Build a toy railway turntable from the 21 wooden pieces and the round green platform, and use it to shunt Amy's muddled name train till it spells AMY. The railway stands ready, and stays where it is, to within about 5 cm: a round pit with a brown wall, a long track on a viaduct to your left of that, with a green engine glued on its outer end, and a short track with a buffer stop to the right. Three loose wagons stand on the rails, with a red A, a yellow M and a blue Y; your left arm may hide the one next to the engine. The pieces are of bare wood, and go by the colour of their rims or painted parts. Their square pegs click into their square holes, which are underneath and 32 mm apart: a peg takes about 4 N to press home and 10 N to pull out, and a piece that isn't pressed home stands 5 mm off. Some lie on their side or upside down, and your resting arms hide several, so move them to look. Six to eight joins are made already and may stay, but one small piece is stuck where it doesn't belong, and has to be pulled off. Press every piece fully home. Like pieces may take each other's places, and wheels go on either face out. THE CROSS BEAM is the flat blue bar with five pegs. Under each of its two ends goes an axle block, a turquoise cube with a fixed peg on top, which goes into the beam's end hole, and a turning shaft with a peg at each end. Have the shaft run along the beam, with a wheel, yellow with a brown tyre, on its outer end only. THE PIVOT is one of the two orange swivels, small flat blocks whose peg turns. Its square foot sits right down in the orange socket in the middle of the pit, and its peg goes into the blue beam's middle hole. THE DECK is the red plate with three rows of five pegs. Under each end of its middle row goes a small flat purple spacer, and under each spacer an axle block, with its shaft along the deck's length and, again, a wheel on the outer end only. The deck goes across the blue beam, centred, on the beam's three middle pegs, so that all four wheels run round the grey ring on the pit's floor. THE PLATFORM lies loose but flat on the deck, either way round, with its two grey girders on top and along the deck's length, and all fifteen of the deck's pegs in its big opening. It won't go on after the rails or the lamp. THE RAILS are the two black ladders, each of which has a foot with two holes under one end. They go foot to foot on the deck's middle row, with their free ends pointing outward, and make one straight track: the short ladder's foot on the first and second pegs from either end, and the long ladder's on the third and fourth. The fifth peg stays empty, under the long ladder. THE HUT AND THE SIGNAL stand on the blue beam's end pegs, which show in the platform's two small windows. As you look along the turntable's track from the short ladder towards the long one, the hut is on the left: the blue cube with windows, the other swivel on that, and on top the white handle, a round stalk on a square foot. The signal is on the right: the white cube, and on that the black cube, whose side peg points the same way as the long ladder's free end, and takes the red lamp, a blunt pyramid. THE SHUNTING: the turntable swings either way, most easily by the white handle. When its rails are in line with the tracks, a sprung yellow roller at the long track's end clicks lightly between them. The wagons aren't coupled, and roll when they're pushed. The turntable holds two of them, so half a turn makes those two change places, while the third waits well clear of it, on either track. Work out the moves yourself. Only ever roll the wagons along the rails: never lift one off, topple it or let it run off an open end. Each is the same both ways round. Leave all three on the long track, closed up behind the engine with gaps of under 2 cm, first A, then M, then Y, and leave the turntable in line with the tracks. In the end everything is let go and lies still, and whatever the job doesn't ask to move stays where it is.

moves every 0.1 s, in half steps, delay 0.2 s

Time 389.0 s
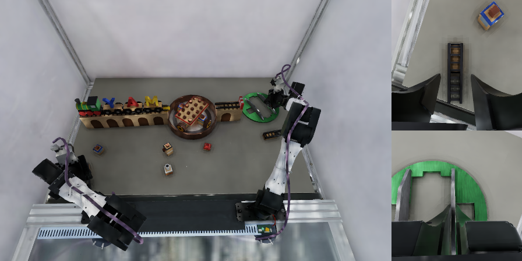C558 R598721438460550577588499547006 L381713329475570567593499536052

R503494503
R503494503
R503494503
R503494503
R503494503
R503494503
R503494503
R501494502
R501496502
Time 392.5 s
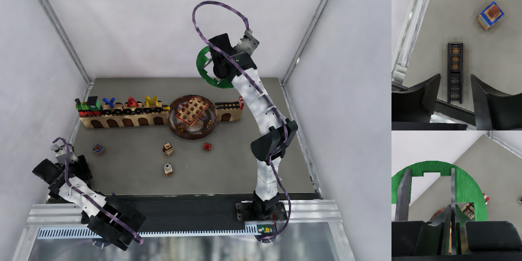C558 R531645411545544578574530440006 L381713329475570567593499536052

R411622496496502480494
R430646499485498473494
R461658497477494467494
R480658496474494464494
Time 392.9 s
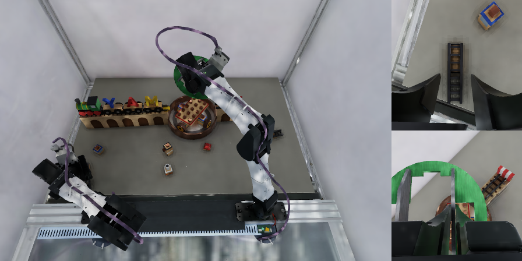C558 R512662410543545578577527442006 L381713329475570567593499536052

R499638490475494466494
R505614490477492472494
R505584488485494478494
R502562487490496482494
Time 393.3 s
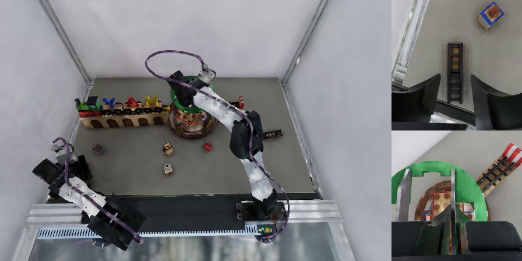C558 R509683409546549574581511442006 L381713329475570567593499536052

R502550487493498483494
R502548485493498483494
R503542484493498483494
R506536486493500483494
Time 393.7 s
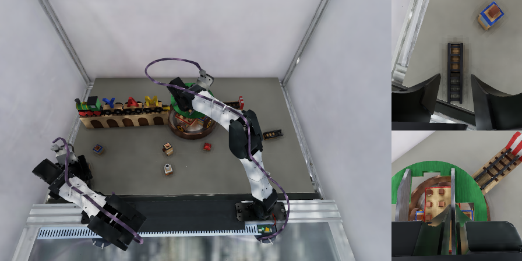C558 R509689409546550573582508443006 L381713329475570567593499536052

R507526487493500485494
R509522489495500485494
R509520489495500485494
R509518489496500487494
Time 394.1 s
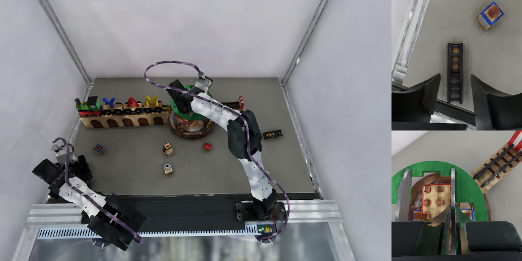C558 R508691408546550573582507443006 L381713329475570567593499536052

R510518491496500487494
R512516492496500487494
R511508496498502488494
R512498498500502492494
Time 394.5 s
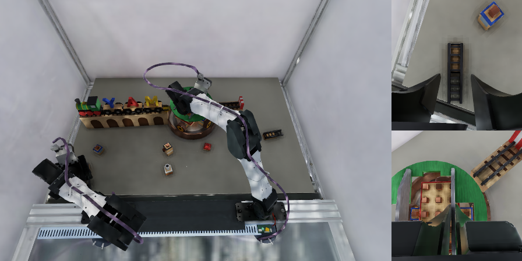C558 R508694407547551572583504444006 L381713329475570567593499536052

R510492499500502494494
R506490500
R503490501
R499492503
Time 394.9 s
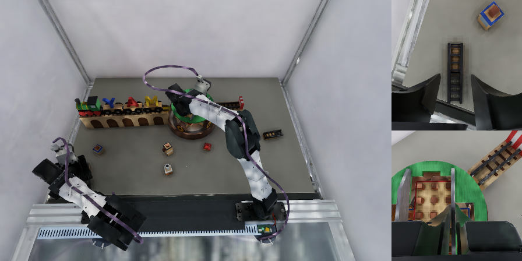C558 R510694406549549572582500443006 L381713329475570567593499536052

R499492503
R497492503
R497492503
R497492503
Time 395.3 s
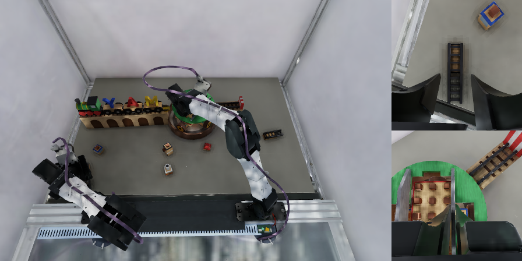C558 R510694406550549571582499443006 L381713329475570567593499536052

R497492503
R497492503
R497494503
hold
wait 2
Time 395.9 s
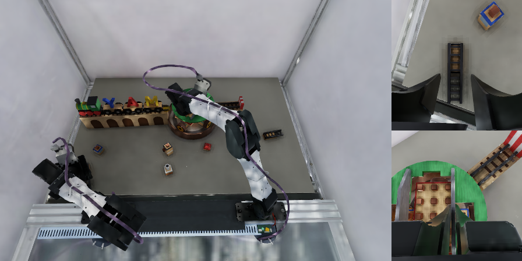C558 R509693407550549572582501443006 L381713329475570567593499536052

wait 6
R497506497
R494510494
R491512492497500499494
R489516491
R489514491
R492512494
R495508497
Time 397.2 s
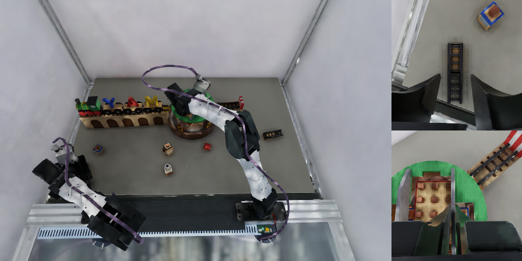C558 R509694406550549572583499444006 L381713329475570567593499536052

R497504499
R498504501
R498504501
R498504501
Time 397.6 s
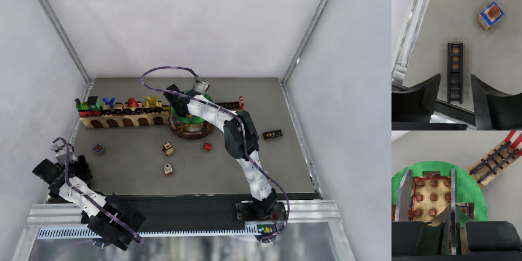C558 R508695405550549571583498444006 L381713329475570567593499536052

hold
hold
hold
hold
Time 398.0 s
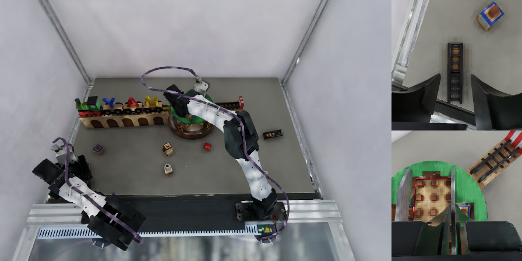C558 R508695406550550571582500443006 L381713329475570567593499536052

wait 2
R500506500
R500512500497500499494
R500518500497500497494
R500524500494500495494
R500520500
R502512499
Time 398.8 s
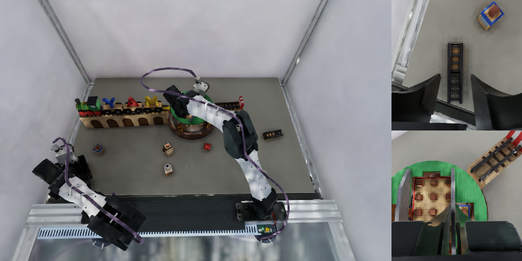C558 R508697405550550571582498443006 L381713329475570567593499536052

R501504497
hold
R501508497498500501494
R503514497
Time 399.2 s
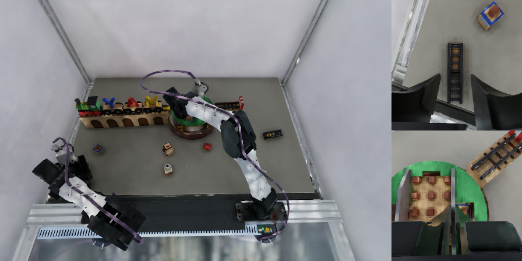C558 R508699406551550570582497443006 L381713329475570567593499536052

R503518495496498499494
R503520495
R504524492
R503516497497500499494
R502506499501500502494
R502504499
R502504499
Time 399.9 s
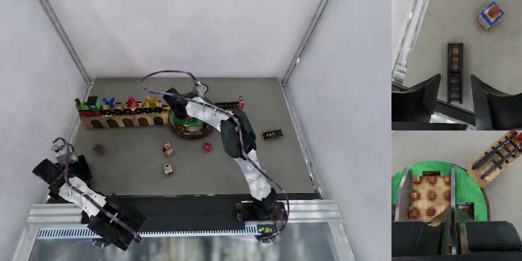C558 R508700406551550570582497443006 L381713329475570567593499536052

R502504499
R502504499
R502504499
R502504499
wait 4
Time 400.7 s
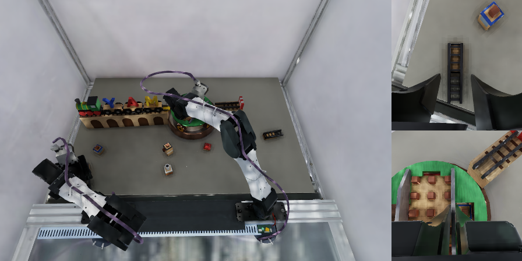C558 R508700406551550570582498443006 L381713329475570567593499536052

hold
hold
R489494512501488502494
R477488526504476505494
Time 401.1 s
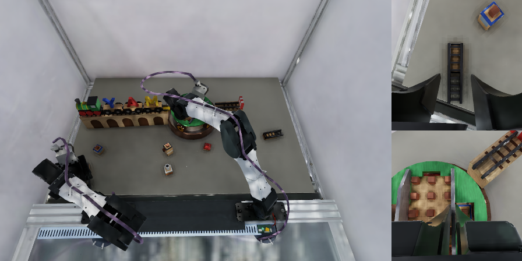C558 R508700406551549571582498443006 L381713329475570567593499536052

R475486533503460503494
R473484536503446503494
R471484536503436503494
R471482536503428503494
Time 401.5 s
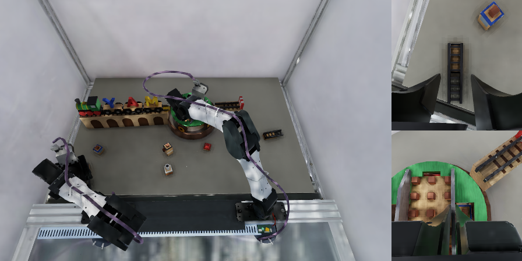C558 R508700407543548576588497452006 L381713329475570567593499536052

R475486533503432501494
R481490525500436500494
R487496519497452499494
R497500509497466497494
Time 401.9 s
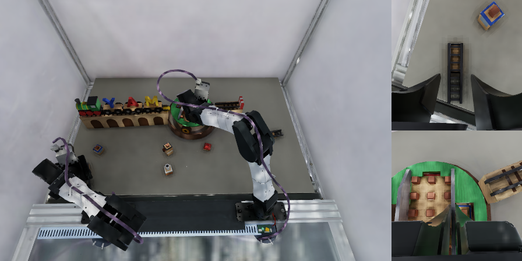C558 R509700410521549585597498477006 L381713329475570567593499536052

R495500506497478497494
R496500501497484499494
R496500501495488497494
R497500499496490499494
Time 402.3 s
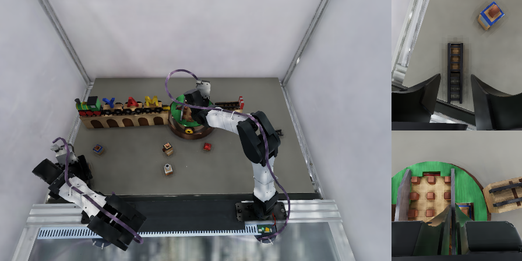C558 R508701411512549586599498487006 L381713329475570567593499536052

R497500499496492499494
R497500499496492499494
R497500499497494499494
hold
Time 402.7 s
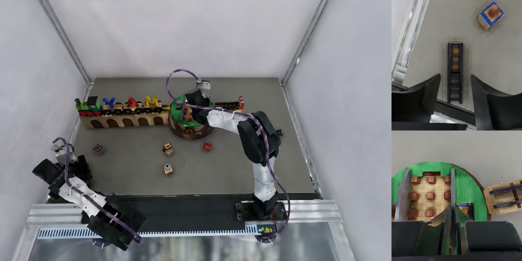C558 R508701411510549586599498489006 L381713329475570567593499536052

hold
hold
hold
hold
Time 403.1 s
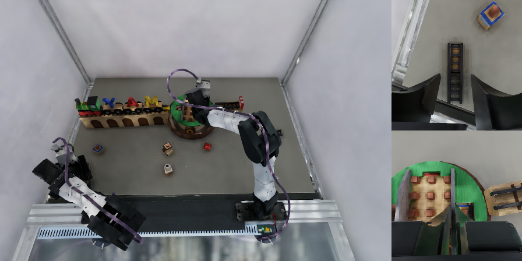C558 R508700411509550586600498491006 L381713329475570567593499536052

R504500499502506499514
R506498500504510501507
R508500500503510501506
R510502497502510499500
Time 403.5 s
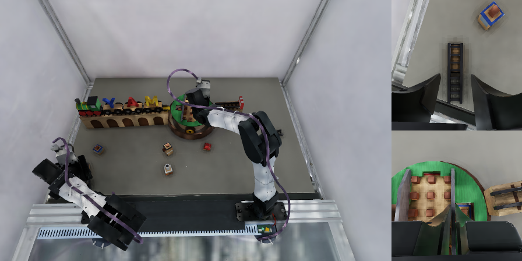C558 R508700411509550586600498491016 L381713329475570567593499536052

R509490470499512498500
R509480443499512498500
R506466419499512498500
R501456408501512497500
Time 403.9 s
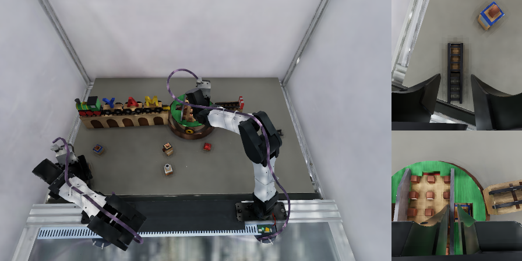C558 R509700409510551586599498490014 L381713329475570567593499536052

R510456411502518499500
R516464416503522501500
R574504435495552504500
R630538453490578507500
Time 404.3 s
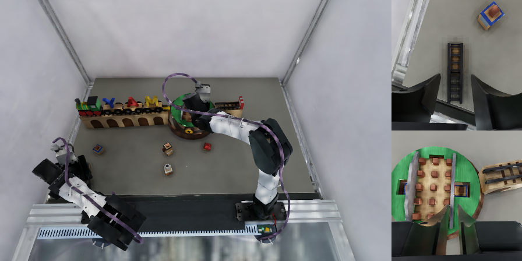C558 R508692395510551585599498489014 L381713329475570567593499536052

R676560473489598505517
R697568481492606502517
R700564482499606498528
R688564479503602495516
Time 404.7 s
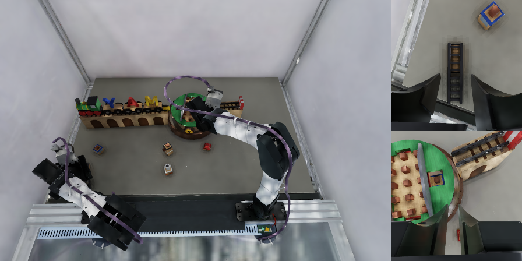C558 R526696389535558573590501456029 L381713329475570567593499536052

R686568478505596488518
R685568476503590484508
R686560472506584479505
R685554468507578477500
